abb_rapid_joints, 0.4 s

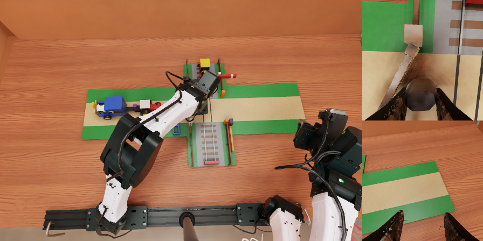R joints -30 45 33 -25 -13 -9, 258 -358 184, 78 -21 -58, -26 -97 0, 43. L joints -39 125 92 -43 -11 -39, 388 -15 34, 32 0 -95, 4 -100 2, 34. Camera 61 35 795, 34 -1 -94, -3 -100 0
T_ROB_R: MoveAbsJ [-29.9,45.1,33.1,-25.1,-12.8,-9.2], vmax, fine, tool0;
T_ROB_R: g_MoveTo 43.2;
T_ROB_L: MoveAbsJ [-38.6,124.5,91.9,-42.7,-11.4,-39.1], vmax, fine, tool0;
T_ROB_L: g_MoveTo 33.6;

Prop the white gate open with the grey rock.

T_ROB_R: g_MoveTo 43.4;
T_ROB_L: MoveAbsJ [-30.5,115.3,79.8,-35.7,-5.8,-20.4], vmax, fine, tool0;
T_ROB_L: g_MoveTo 23.6;
